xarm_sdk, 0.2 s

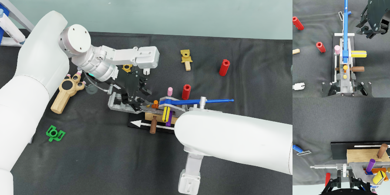R 499 -49 111, 43 -4 -90, 8 100 0, 16. L 558 82 122, -6 -64 -76, -100 9 0, 22. Camera 141 45 955, 45 4 -89, 8 -100 0
right.set_servo_cartesian([499.5, -49.3, 111.4, -179.8, 25.6, 175.2])
right.set_gripper_position(190)
left.set_servo_cartesian([557.5, 82.2, 122.5, 179.9, -40.3, -95.3])
left.set_gripper_position(268)

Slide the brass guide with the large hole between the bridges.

right.set_servo_cartesian([500.3, -36.3, 128.7, -181.5, 24.3, 174.6])
right.set_gripper_position(186)
left.set_servo_cartesian([577.0, 97.7, 124.7, 178.5, -38.9, -87.0])
left.set_gripper_position(280)
